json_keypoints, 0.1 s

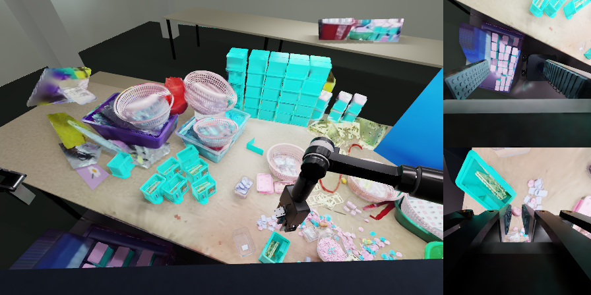R 387 -237 124, 0 -1 -100, 99 12 0, 18. L 322 455 461, 1 -2 -100, 1 -100 2, 84. Base. Camera 108 -3 845, 69 -2 -72, -2 -100 0
{"right": {"points": [387.7, -236.0, 244.3, 368.3, -239.1, 124.4, 406.1, -234.4, 124.2]}, "left": {"points": [320.9, 456.7, 580.5, 322.3, 402.4, 461.4, 321.3, 506.8, 459.6]}, "base": [0.0, 0.0, 0.000]}

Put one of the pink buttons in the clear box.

{"right": {"points": [381.6, -181.6, 244.7, 364.0, -185.1, 124.8, 397.6, -178.8, 124.6]}, "left": {"points": [320.8, 456.7, 580.6, 322.2, 402.4, 461.5, 321.2, 506.7, 459.7]}}
